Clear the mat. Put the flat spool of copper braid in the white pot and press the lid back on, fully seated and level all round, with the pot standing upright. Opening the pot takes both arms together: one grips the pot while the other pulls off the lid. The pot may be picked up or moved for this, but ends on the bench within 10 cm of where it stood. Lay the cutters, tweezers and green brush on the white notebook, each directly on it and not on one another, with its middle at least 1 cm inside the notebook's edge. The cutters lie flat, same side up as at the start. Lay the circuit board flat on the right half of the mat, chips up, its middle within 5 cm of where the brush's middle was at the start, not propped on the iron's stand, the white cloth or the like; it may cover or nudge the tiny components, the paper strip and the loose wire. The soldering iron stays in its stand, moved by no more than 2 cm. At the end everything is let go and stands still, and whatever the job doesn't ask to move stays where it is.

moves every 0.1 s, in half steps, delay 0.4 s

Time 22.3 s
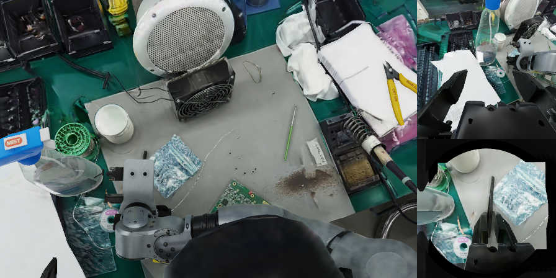C575 R467677274486583554599517499010e520631253 L436632243506557582600497495082e456631186

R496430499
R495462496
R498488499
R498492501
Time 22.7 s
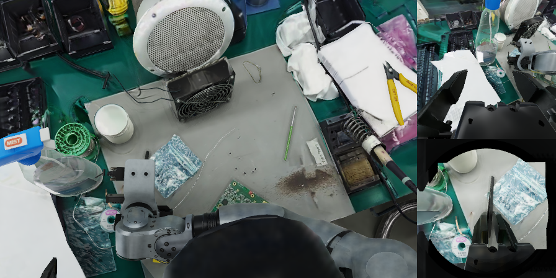C575 R468672274489583554599514499009e520630254 L436632243506557582600497495082e456631186

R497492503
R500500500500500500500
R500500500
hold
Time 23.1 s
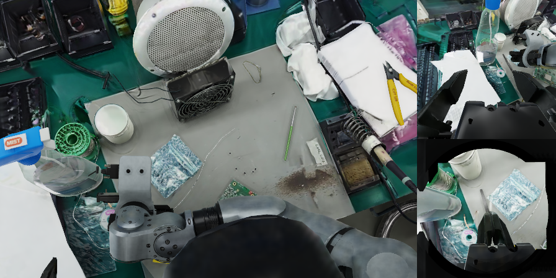C575 R467668273488584553599515499000e520629256 L436632243506557582600497495082e456631186

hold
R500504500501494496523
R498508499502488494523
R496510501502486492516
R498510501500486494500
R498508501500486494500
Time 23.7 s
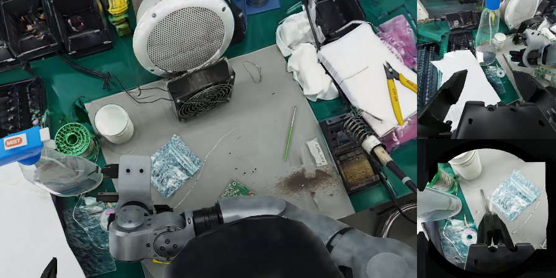C575 R467668273488584553599515500007e520629256 L436632243506557582600497495082e456631186

R496508499500486494500
R494506498502486494500
R498510501502486492500
R498506501502488494500
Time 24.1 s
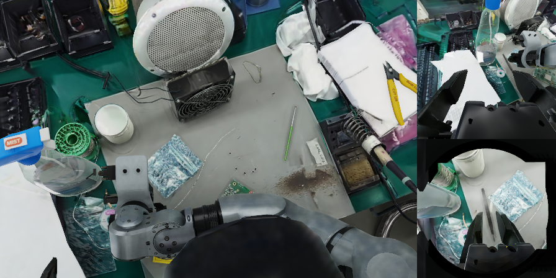C575 R467670274487584552599511508023e520629256 L436632243506557582600497495082e456631186

R499506504502490494500e500504492
R499508502502488494500e500506492
R496506505502488494500
R496504507504486493500
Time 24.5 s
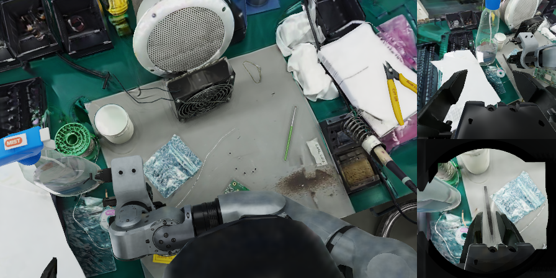C575 R466671273485585551598507516023e520628257 L436632243506557582600497495082e456631186

R496504505502492494500
hold
hold
hold
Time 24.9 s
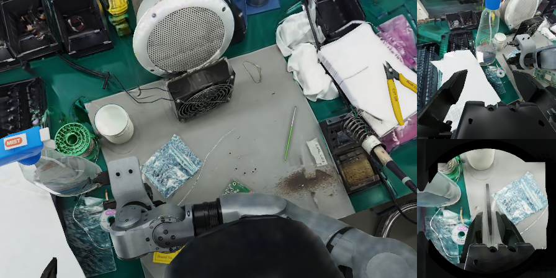C575 R466672273485585550597503523023e520629256 L436632243506557582600497495082e456631186

hold
hold
hold
hold
